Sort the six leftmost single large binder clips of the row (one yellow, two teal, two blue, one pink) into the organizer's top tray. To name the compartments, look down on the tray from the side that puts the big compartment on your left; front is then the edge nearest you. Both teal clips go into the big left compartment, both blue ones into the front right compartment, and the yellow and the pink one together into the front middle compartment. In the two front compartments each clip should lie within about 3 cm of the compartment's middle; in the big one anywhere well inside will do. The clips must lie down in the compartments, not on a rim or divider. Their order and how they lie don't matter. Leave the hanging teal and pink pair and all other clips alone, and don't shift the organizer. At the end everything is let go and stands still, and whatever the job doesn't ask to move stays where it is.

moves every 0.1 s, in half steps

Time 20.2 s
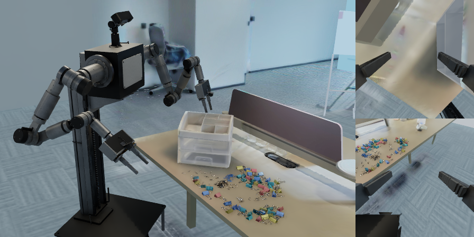C520 R463683601574561471465498406092e342663632 L548684783526596487467496406092e496668811

R512502509
R521506511
R545510530497492503483
R566514546494484507483
R574512550490466512469
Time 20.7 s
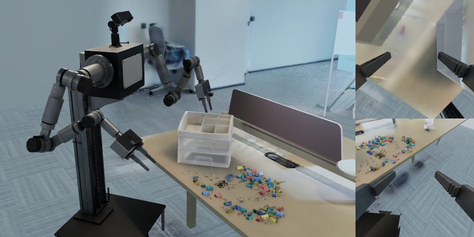C520 R474686611574563478477493403073e356671630 L548684783526596487467496406092e496668811

R577512553485448518475
R567510544483444519473
R559510538483442519483
R554508531483444519488
R551506530483444519493
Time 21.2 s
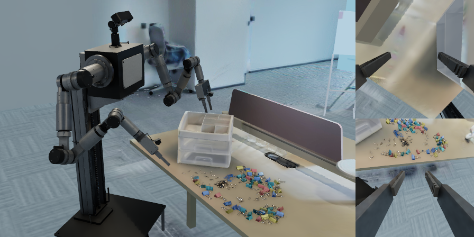C520 R490689623565576506534478409039e386674610 L548684783526596487467496406092e496668811

R549506529483442519500
R547506530483444519500
R547508530483444519500
R547506530483444519500
R548506533484444521500
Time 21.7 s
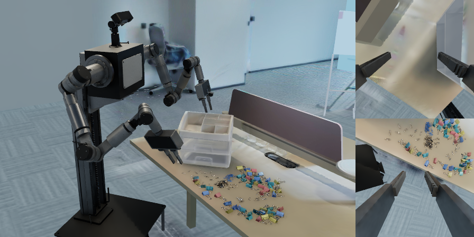C520 R502693632540589521581476446037e417665601 L548684783526596487467496406092e496668811

R548506533484444521500
R549508535483444519500
R551512535483444519500
R558512543482444520500
R561516546482444521500
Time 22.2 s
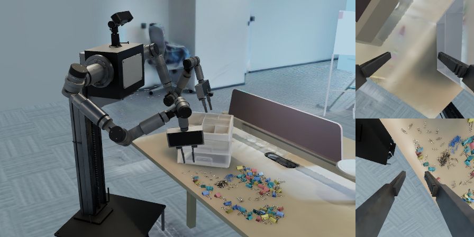C520 R515697642509598520600490501037e446650608 L548684783526596487467496406092e496668811

R562528548487452517500
R558540549490464514500e574438598
R535556536494480507500e537476578
R508574521497492503500
R500558511
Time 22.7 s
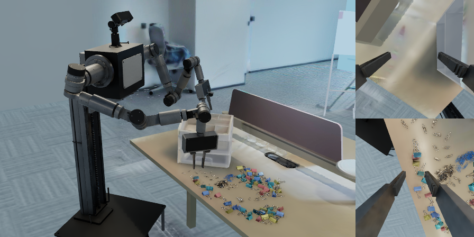C520 R524710650497599513597499526037e459640624 L548684783526596487467496406092e496668811

R498540507
R499522504
R501506502
hold
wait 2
R499512504500502500500
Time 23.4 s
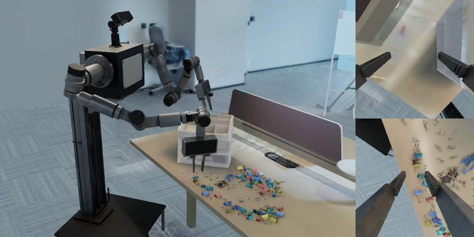C520 R524714651497599513597500526037e459641626 L548684783526596487467496406092e496668811

R500522506500504500500
R500542511500510500500
R500560517500516500500
R499560515501512502500
R498554511
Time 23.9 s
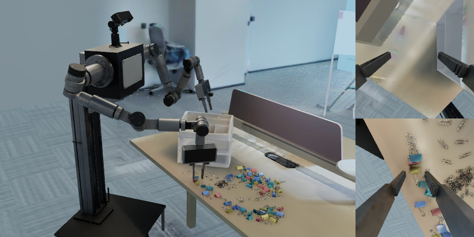C520 R525727654498599514599500517037e458644630 L548684783526596487467496406092e496668811

R498538507
R499522504
R499512503500500500495
R501504502500500500495
R500502500500500500489
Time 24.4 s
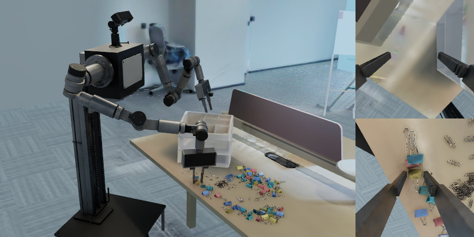C520 R524731655498599514599500517033e458644632 L548684783526596487467496406092e496668811

R500500500500500500489e496506508
R500500500500500500489e496506508
R499500503500500500489
R500500500500500500489
R499502498500502500495
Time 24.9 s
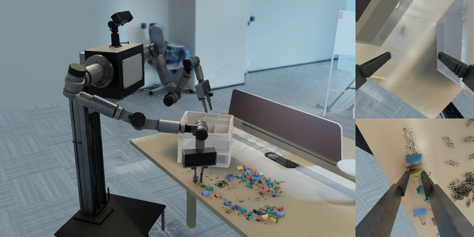C520 R525731655498599514599499517023e458644633 L548684783526596487467496406092e496668811

R500500500500500500495
R500500500500500500495
R500500500500500500505
hold
hold
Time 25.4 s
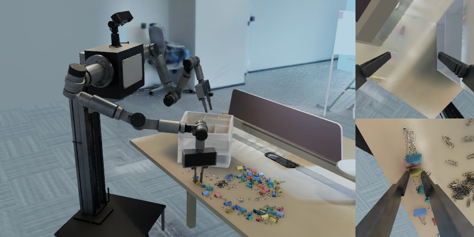C520 R525731655498599514599499517023e458644633 L548684783526596487467496406092e496668811

R500486500
R501472502500500500506
R503442509499502498500
R507418519501504497500
R513398536504508494500
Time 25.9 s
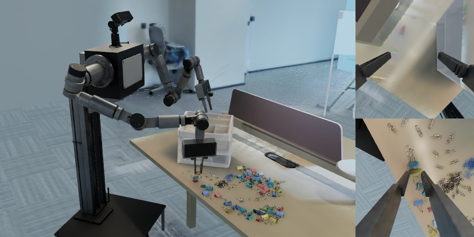C520 R525717659500599514599498514023e458644632 L548684783526596487467496406092e496668811

R516386550505514492500
R520386561509520488500
R524390570512526485500e503496537
R524398577512528485500e501496551
R526402582512528485500
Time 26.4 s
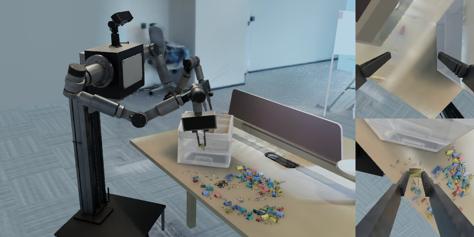C520 R531687676516596522599486490023e460641639 L548684783526596487467496406092e496668811

R529408592512526485500
R532412599512526485500
R532434605510520488500
R532448612507516489500e503462584
R529474596504510492500e499464579
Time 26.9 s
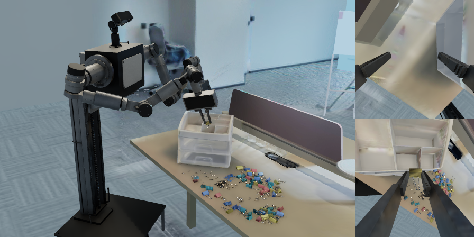C520 R540669703531592525592477469023e462634655 L548684783526596487467496406092e496668811

R522500584
R513516548
R503528520
R502518506
hold
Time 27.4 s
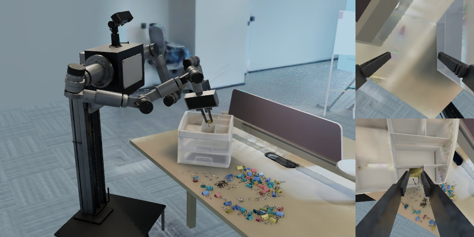C520 R542673712532591526592477468023e460631665 L548684783526596487467496406092e496668811

hold
hold
R504514501
R509532501502500499500
R506556500
R502578499
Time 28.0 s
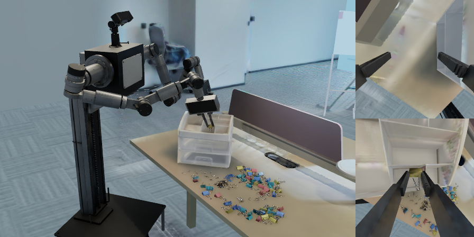C520 R544679713533591526592476468023e459633664 L548684783526596487467496406092e496668811

R500566500
R500544500
R500522500500500500514
R498508501
R500502500500500500496
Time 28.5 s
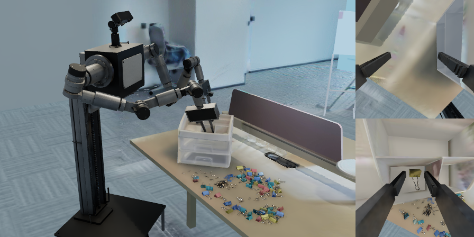C520 R543690713532591526592477468033e457637664 L548684783526596487467496406092e496668811

R500500500500500500493
R500500500500500500495
hold
hold
hold
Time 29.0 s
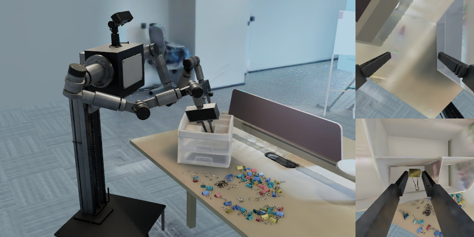C520 R544690713532591526592477468027e457637664 L548684783526596487467496406092e496668811

hold
R500484500
R500468500
R500442500
R499420498
R495424470
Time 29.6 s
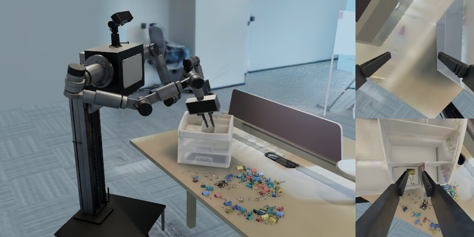C520 R543677711533591526592476468026e459633663 L548684783526596487467496406092e496668811

R489434442
R482454404495496504500
R477472379490490508500
R477504372486484509509
R472534372481480513509e502512452
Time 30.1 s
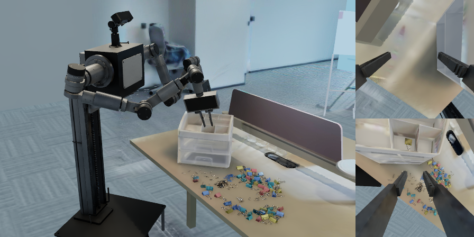C520 R538670683525595521596479480033e462634650 L548684783526596487467496406092e496668811

R475562379480478514505e498516460
R477580389478478515500
R478590399478478515500
R480596405480480514500
R482604415485484512500
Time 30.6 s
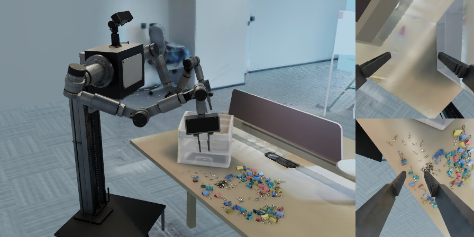C520 R532693655509599505599490503035e461639640 L548684783526596487467496406092e496668811

R484606423488488509500
R491602452493494505500
R499594481497498503500
R500568494
R502542499
